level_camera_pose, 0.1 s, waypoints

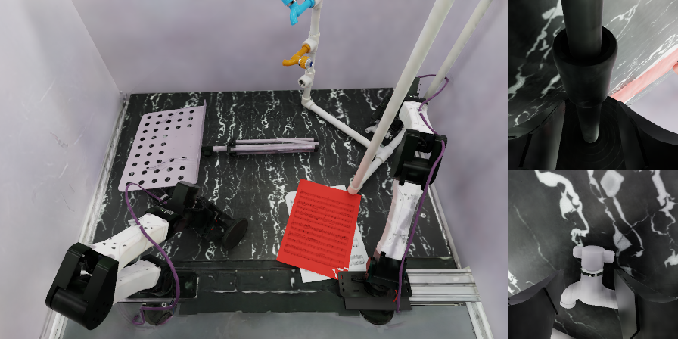R 457 925 756, 6 82 57, 85 26 -46, 51. L -106 910 349, 53 80 29, 45 -55 70, 50. Camera 949, -2 86 52, 100 2 0
R614731439506582557585526454051 L473728337553580529545445570050

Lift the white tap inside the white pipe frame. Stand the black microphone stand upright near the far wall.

R615731439506582557585525454052 L473728337552580529544445571050
